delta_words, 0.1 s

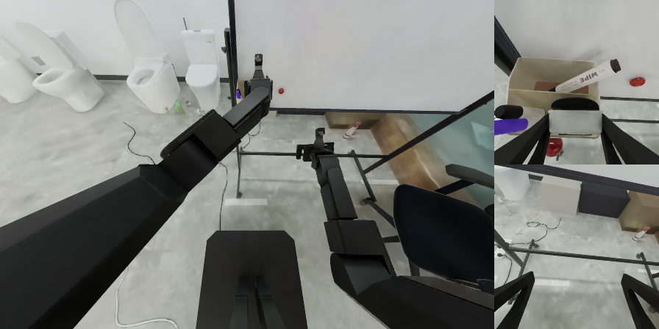R 289 507 390, 8 52 85, 99 -13 -1, 99. L 43 352 557, 2 57 82, 100 -3 0, 54. Base. Camera 1337, 0 87 50, 100 0 0

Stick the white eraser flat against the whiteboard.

R close 1 L left 1 up 8 near 4 tipnear 2 ccw 1 close 41 B500500500
